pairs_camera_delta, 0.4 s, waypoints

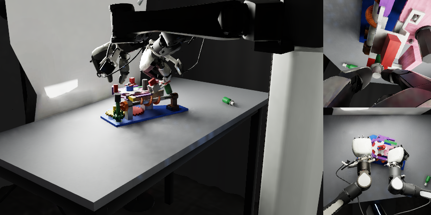R 10 -115 1507, 44 68 59, -75 -9 66, 12, tips -13 -91 78, -13 -52 82, -23 -74 14, -41 -74 7, -58 -73 -5. L -170 -99 1384, 17 80 57, -87 -16 48, 30, tips 11 -100 79, 13 -44 78, 18 -72 14, 35 -73 4, 53 -71 -3. Camera 492, 0 -95 -31

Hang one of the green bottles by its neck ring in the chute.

R: position x=-8 y=+5 z=-4 rotation rx=-0.1 ry=-0.1 rz=-0.1 grip=-12 index index_x=+0 index_y=+0 index_z=+0 | L: grip=+7 thumb thumb_x=+0 thumb_y=+0 thumb_z=+0 index index_x=+0 index_y=-1 index_z=+0 middle middle_x=+0 middle_y=+0 middle_z=+0 ring ring_x=+0 ring_y=+0 ring_z=+0
